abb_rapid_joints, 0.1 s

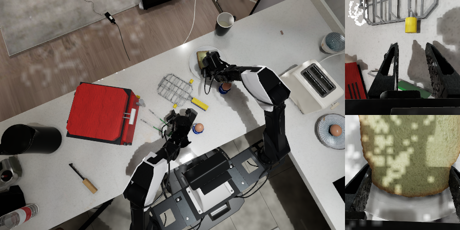R joints 7 117 -78 5 -17 26, 487 -325 21, 48 -22 -85, -41 -91 0, 79. L joints -55 124 -72 -23 36 42, 371 -45 60, 70 -27 -66, -71 -40 -59, 30. Camera 246 45 865, 15 -9 -98, -50 -86 0
T_ROB_R: MoveAbsJ [6.8,116.8,-78.2,4.6,-17.0,26.0], vmax, fine, tool0;
T_ROB_R: g_MoveTo 79.4;
T_ROB_L: MoveAbsJ [-54.9,124.2,-71.8,-23.1,35.8,41.9], vmax, fine, tool0;
T_ROB_L: g_MoveTo 30.1;

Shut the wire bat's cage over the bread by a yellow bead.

T_ROB_R: MoveAbsJ [6.7,116.8,-78.2,4.5,-17.0,26.0], vmax, fine, tool0;
T_ROB_R: g_MoveTo 74.4;
T_ROB_L: MoveAbsJ [-54.4,126.2,-75.9,-20.0,34.6,43.2], vmax, fine, tool0;
T_ROB_L: g_MoveTo 29.8;
